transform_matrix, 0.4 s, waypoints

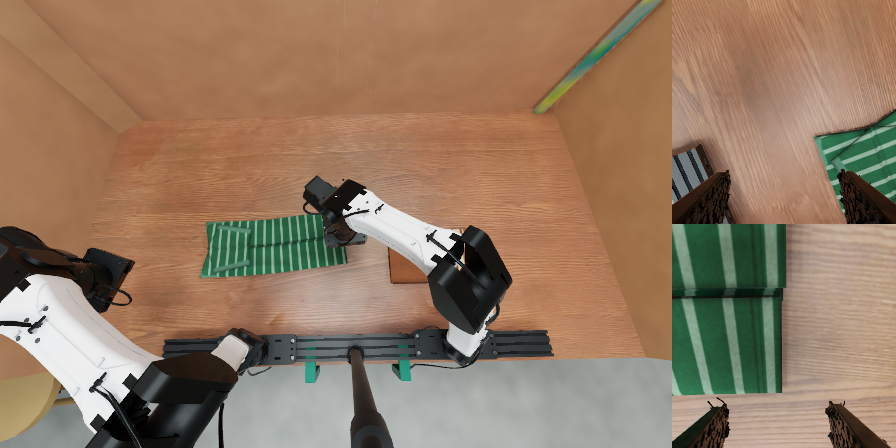R 268 15 78, -1 -1 -100, 10 -100 1, 40. L 155 485 236, 15 28 -95, 93 -36 4, 53. Camera 67 35 782, 34 0 -94, -3 -100 -2
right matrix: 0.995 0.099 -0.012 0.268 0.099 -0.995 -0.010 0.015 -0.013 0.009 -1.000 0.078; gripper: 0.040
left matrix: 0.328 0.933 0.149 0.155 0.891 -0.358 0.279 0.485 0.314 0.041 -0.949 0.236; gripper: 0.053

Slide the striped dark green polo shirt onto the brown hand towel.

right matrix: 0.994 0.103 -0.021 0.267 0.103 -0.995 -0.009 0.015 -0.022 0.007 -1.000 0.076; gripper: 0.041
left matrix: 0.473 0.866 0.159 0.149 0.818 -0.499 0.285 0.505 0.327 -0.004 -0.945 0.246; gripper: 0.054
